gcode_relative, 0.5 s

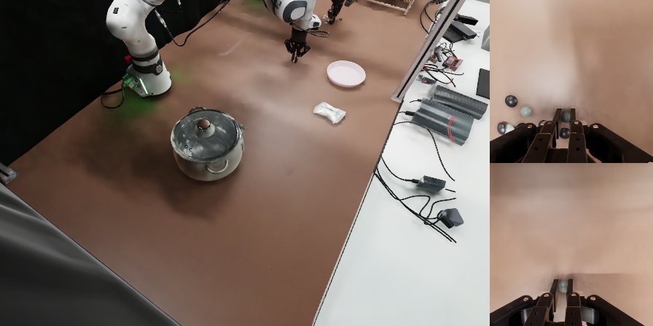R 466 1 15, 1 0 -100, 100 -4 1, 15. L 500 436 15, 1 1 -100, -15 -99 -1, 15. Camera 857 -1143 855, -28 47 -84, 85 52 0

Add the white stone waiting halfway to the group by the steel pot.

T1 G91 G1 X-9.9 Y-86.8 Z51.4 A-0.1 B0.1 C0.0 S0.0
T2 G91 G1 X-4.3 Y-74.7 Z51.3 A0.0 B-0.1 C-7.2 S0.0
